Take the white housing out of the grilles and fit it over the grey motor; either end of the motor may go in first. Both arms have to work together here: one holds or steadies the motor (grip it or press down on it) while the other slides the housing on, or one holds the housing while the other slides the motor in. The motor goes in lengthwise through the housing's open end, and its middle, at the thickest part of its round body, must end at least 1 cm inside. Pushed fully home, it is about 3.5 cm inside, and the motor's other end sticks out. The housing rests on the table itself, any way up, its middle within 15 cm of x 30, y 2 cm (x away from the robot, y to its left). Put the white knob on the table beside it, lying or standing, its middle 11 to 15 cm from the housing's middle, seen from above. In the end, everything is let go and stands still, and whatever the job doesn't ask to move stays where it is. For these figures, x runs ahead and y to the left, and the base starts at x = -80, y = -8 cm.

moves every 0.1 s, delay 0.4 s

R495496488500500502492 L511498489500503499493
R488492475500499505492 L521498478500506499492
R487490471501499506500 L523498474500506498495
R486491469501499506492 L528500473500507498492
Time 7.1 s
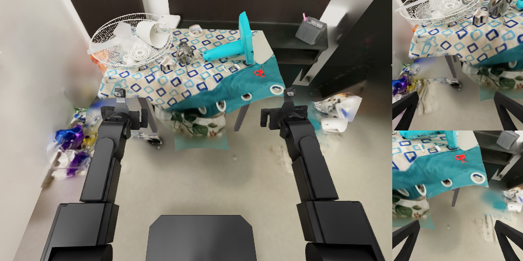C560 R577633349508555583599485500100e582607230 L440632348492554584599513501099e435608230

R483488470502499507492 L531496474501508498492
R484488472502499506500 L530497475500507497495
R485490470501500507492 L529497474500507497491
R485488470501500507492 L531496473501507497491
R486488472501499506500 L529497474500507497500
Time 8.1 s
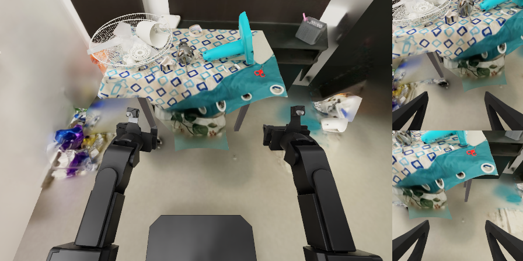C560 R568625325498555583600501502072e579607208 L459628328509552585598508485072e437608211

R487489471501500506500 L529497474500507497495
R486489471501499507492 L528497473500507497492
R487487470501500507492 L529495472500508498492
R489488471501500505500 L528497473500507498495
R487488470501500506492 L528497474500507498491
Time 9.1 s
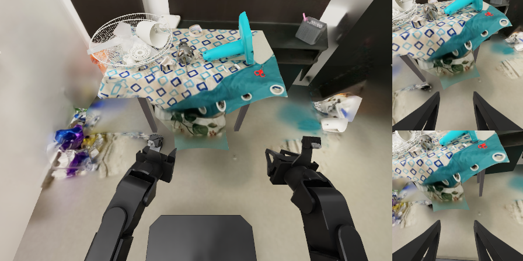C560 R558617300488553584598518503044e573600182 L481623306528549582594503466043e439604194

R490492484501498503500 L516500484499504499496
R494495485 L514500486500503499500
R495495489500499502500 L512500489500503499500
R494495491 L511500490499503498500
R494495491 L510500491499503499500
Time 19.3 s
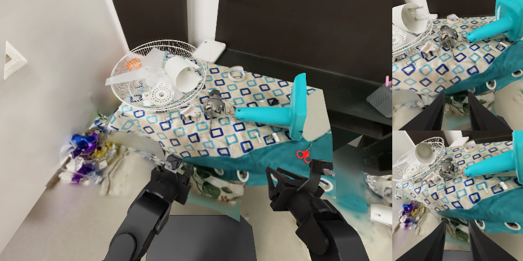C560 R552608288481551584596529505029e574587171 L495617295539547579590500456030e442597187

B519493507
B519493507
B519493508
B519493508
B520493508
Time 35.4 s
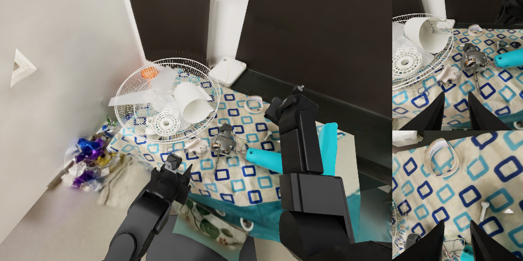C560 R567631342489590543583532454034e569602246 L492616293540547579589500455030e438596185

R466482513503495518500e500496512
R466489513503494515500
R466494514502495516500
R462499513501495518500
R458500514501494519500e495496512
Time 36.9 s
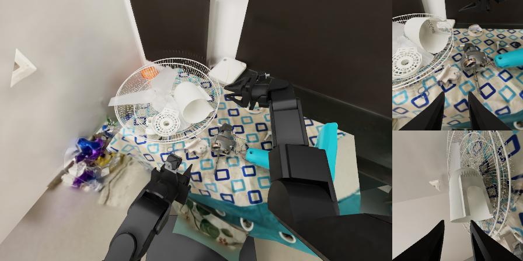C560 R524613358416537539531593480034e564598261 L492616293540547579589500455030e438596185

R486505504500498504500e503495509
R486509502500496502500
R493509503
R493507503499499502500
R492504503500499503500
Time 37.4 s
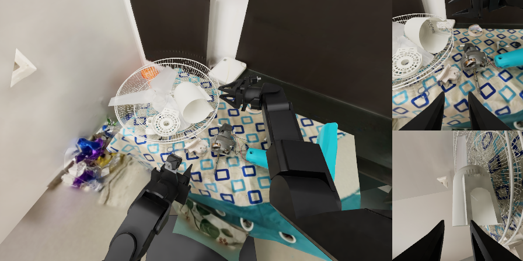C560 R519616360411527537521596481034e565596264 L492616293540547579589500455030e438596185

R490504504499499503500e503494510
R491504504499499502500e504494510
R494505501500497499500
R499502501
hold
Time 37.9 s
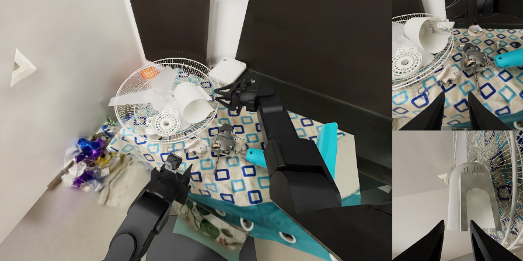C560 R516619361409522535517597482034e565595266 L492616293540547579589500455030e438596185

R499499501
R498499501
R498499501
R499499501
hold
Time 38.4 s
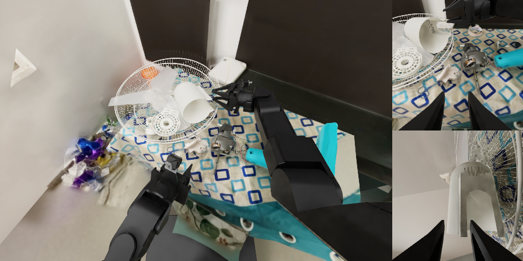C560 R514621361409521534516597482034e566594268 L492616293540547579589500455030e438596185

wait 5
R493502505
R487504508499499499500
R485503506
R485503504
R483505501
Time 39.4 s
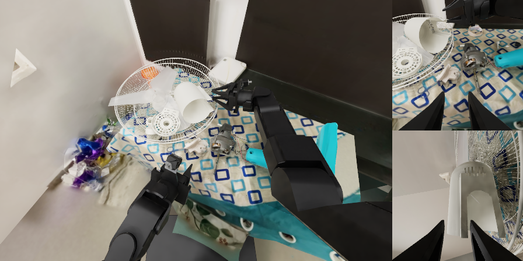C560 R514621362409522534516597482034e566593269 L492616293540547579589500455030e438596185

R482505500
R484502500
R487501500
R486501500
R485502500
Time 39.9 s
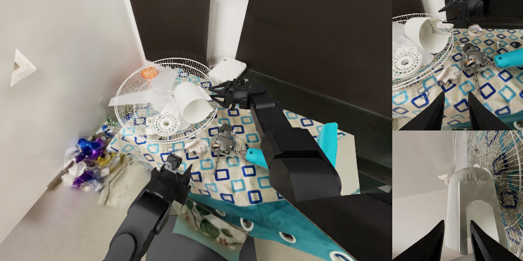C560 R511622365409523534517597481034e565591273 L492616293540547579589500455030e438596185

R484501500e497496507
R487501499e499497505
R493501498
R497501499
R497500499
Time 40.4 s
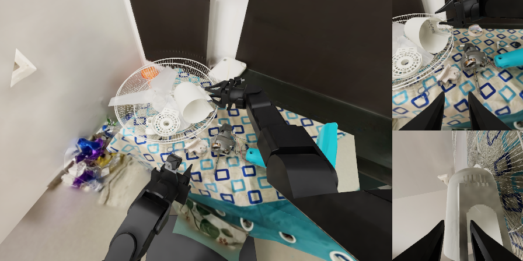C560 R508623366409523534517597481034e563590275 L492616293540547579589500455030e438596185

R497500499
R497499500
R497499500
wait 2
R500500500500500500485
R499500500500500500485
R500500500500500500493
hold
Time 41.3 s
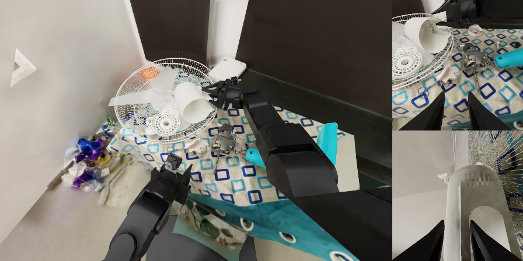C560 R505623366408523533517597481034e563589277 L492616293540547579589500455030e438596185

hold
hold
R499499500500500500493
R499500500500500500493
hold
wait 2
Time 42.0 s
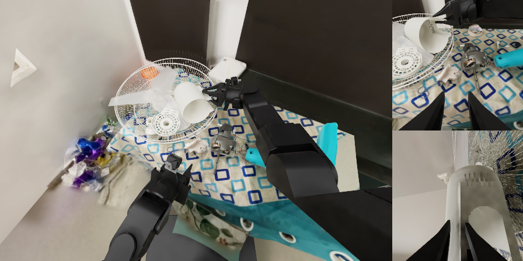C560 R505623366408523533517597481016e563589277 L492616293540547579589500455030e438596185

hold
R499499500500500500489
R499499499500500500489
R499499499500500500490
R499499499500500500490
R500500499500500500490
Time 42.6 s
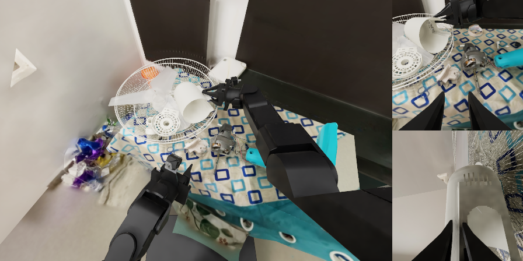C560 R505623366408523533518597481012e563589277 L492616293540547579589500455030e438596185

hold
hold
hold
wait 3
R500486500
R500472500
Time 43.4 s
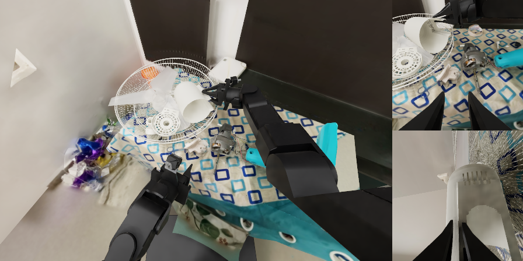C560 R505623366408523533518597481011e563589277 L492616293540547579589500455030e438596185

R500462499504500501491 L501501500
R501461500504500500491 L503503501500499500500
R505468497503502499491 L508508503500498499500
R509472495503504498491 L513513503500497499500
R516482490503508495491 L519519503500497499500
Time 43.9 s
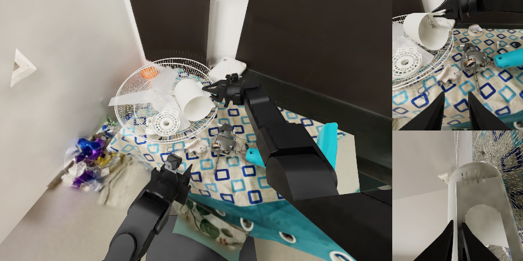C560 R505617366409524533518596479010e563590275 L492616293540546579589500455030e439596185

R522488488504511494491 L521521505501497498500
R528492485505513493491e515515468 L522524506500497499500
R534496485505515491491e517514467 L522524506500496499500
R534497482505514490491 L523523506501496499500e514507514
R529496482505514491491 L524524505500497499500e510507517
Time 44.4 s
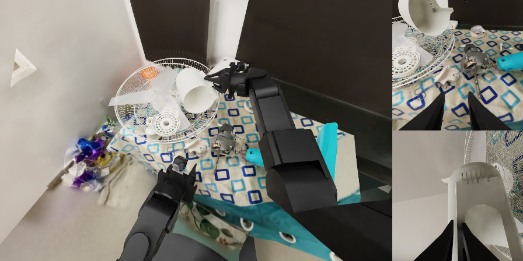C560 R507604364413527540521596481010e564594268 L496620294536544582591501459030e444597185

R528495482505514492491 L524524506501499500500
R519495489504508496492e505505480 L515516504e504505514
R519496489503508495492 L518516503499498499500
R515499494502506496492e505502488 L512508503e497505514
R519499487503508494492 L513516503500499500500
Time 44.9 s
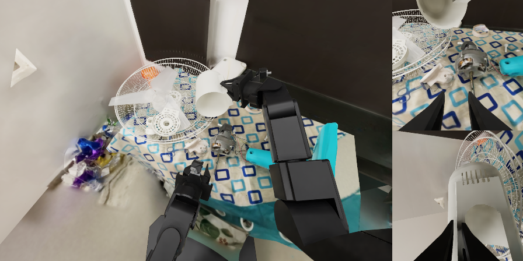C560 R522604358432537563531593480010e567600254 L505631298530541586594501467030e452600190

R515503491501506496492e503503486 L513509502e497504515
R519500487502508495492 L511519502499499501500
R515499493502507497492 L511510502
R517498489502508496492 L511515503500498500500
R511501493501505497492e504501490 L510506503e499504516
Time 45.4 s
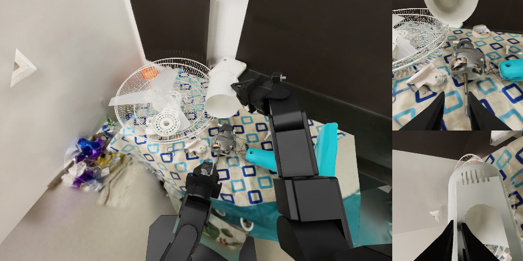C560 R530603354445539574536591479010e568603246 L511636300526539588596499472030e455602195

R513500491501505497492 L513510504e499505520
R515501491502507496492 L513509504502502501500
R512501492501505496492 L503512502
R509503492500503497492 L502509499
R511499495501504497492 L503501502e494502511
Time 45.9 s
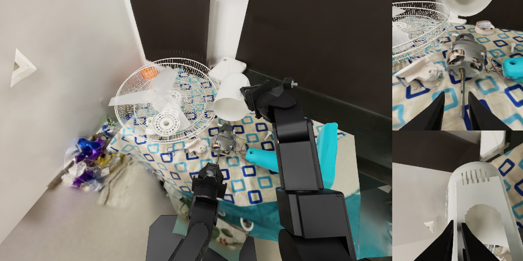C560 R536603351457540581539589477010e568604240 L514641300522539590597498477030e457603200

R510500493501504497492 L503499503e493502513
R510502493501504497492 L504498502
R509502493501504498492 L496503500
R510502494500504498492 L495504499
R510501494500504497492e506499493 L497503500e491501509
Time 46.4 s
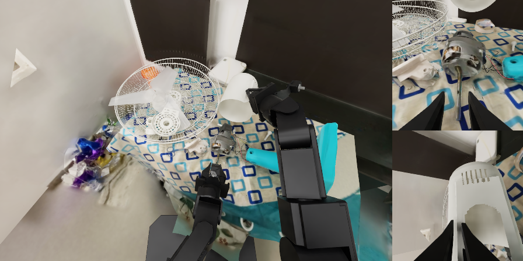C560 R541602348467540585542587475009e568604236 L517643301522538590597498477030e457604204

R507501496501503498492e507499495 L499502500e491502511
R502501496
R501503496
R501502497
R501502498
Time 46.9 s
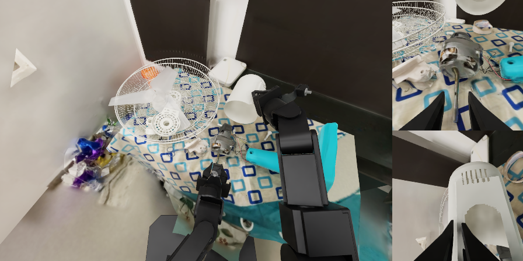C560 R546602346475540588544586473009e568605233 L517644301523537590597499476030e455605207

R501502498
R501502498
R501502498
hold
hold
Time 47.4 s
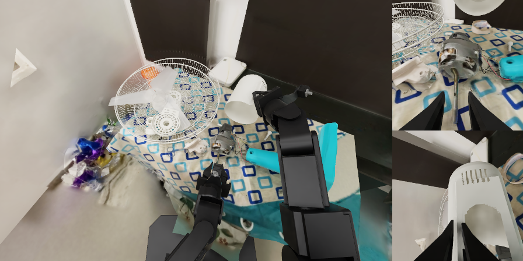C560 R546602346476540589544586473009e569605232 L518643301523537590597499475030e454605208

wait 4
L501506507500499500500
L502512513
L503514517500498500500
L504511516
L507507511e508501517
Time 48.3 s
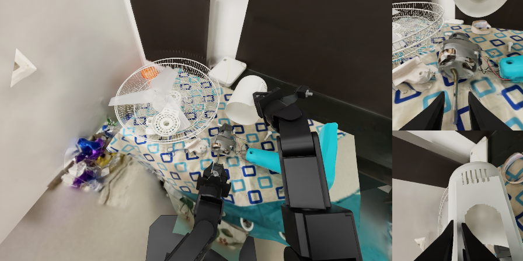C560 R546603346476540588544586473009e570605232 L518644302523537590597499475030e454605209

L507504510e505501517
L509501509
L506503506
L505504505
L506502506
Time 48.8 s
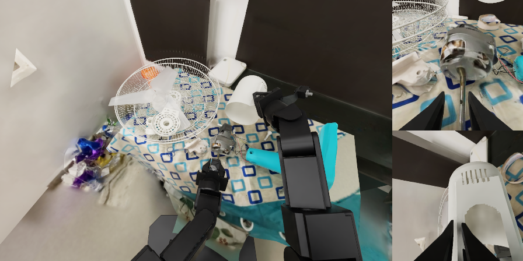C560 R546603346476540588544586473009e570605232 L517650308521538590597500478030e455606216

L507500508e504500514
L508498507e503500515
L509496504
L505498501
L503500498
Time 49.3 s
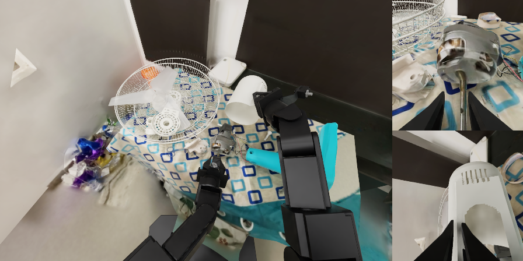C560 R546603346476540588544586473009e570605232 L517653311521538590597500477030e455606221

L504499499
L504498499
L504498499
L503498499
L502499499
